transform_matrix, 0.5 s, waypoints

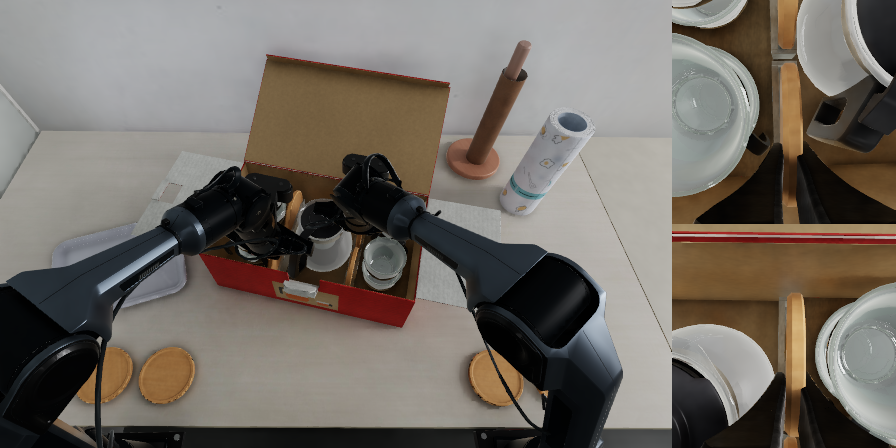R 395 -60 108, 38 -10 -92, -24 -97 1, 7. L 334 103 113, 22 -5 -97, -25 -97 0, 7. Camera 0 -1 718, 54 -1 -84, -1 -100 1
right matrix: 0.895 -0.235 0.380 0.395 -0.214 -0.972 -0.097 -0.060 0.392 0.005 -0.920 0.108; gripper: 0.007
left matrix: 0.942 -0.253 0.219 0.334 -0.247 -0.967 -0.052 0.103 0.225 -0.005 -0.974 0.113; gripper: 0.007

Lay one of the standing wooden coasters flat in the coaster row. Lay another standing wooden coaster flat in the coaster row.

right matrix: 0.733 -0.216 0.645 0.373 -0.179 -0.976 -0.124 -0.062 0.656 -0.024 -0.754 0.224; gripper: 0.001
left matrix: 0.882 -0.255 0.397 0.323 -0.228 -0.967 -0.115 0.105 0.413 0.011 -0.911 0.232; gripper: 0.001
